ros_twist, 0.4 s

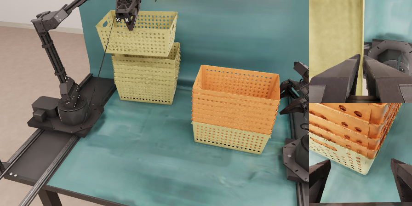R 163 -331 132, -38 77 -52, 90 44 0, 68. L 100 216 421, 12 -1 -99, -99 -7 -12, 2. Camera -789 -166 807, 75 26 -60, 30 -95 -4

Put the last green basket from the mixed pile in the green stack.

right_twist: {linear: {x: 0.000, y: 0.000, z: 0.000}, angular: {x: 0.00, y: 0.00, z: 0.00}}
right_gripper: {position: 0.069}
left_twist: {linear: {x: 0.114, y: 0.014, z: -0.001}, angular: {x: -0.01, y: 0.01, z: 0.04}}
left_gripper: {position: 0.000}
